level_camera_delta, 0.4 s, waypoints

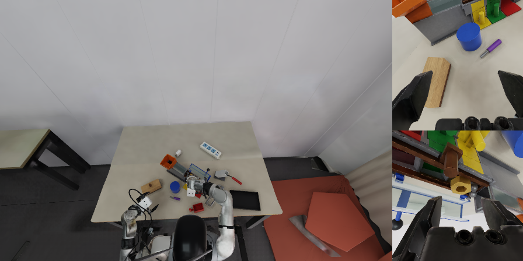R -56 975 426, -9 82 57, -99 -12 3, 49. L -279 961 289, 47 57 68, 61 34 -71, 82. Camera 1093, -2 76 65, 100 3 0

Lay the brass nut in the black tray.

R497520509501482500500 L500500500
